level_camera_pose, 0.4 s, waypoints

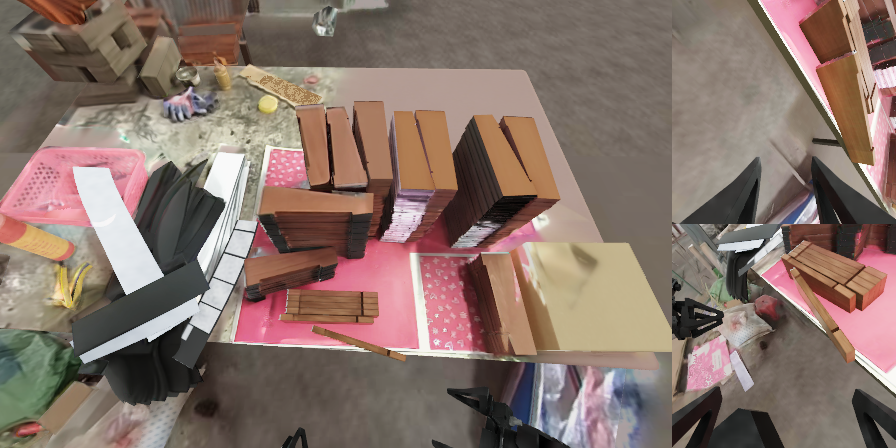R 209 625 -113, -80 51 32, 55 40 74, 99. L -91 714 -166, 9 66 74, 59 -63 50, 39. Base. Camera 806, -1 90 43, 100 1 0
R552656222420551532555540574099 L477678208509566574559437550039 B500500500

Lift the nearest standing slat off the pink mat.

R552656222420551533555540573099 L486678211508576565543439566039
